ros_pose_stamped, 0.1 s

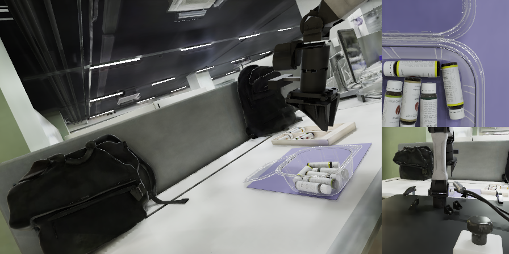R 316 46 143, 38 1 -93, 1 -100 -1, 33. Camera 70 577 300, 86 -51 -6, -49 -79 -38
pose: {position: {x: 0.3159, y: 0.0459, z: 0.1431}, orientation: {x: -0.981, y: -0.002, z: -0.193, w: 0.005}}
gripper: {position: 0.0328}

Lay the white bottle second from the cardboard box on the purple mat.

pose: {position: {x: 0.3078, y: 0.0508, z: 0.1266}, orientation: {x: -0.990, y: 0.002, z: -0.141, w: -0.002}}
gripper: {position: 0.0338}
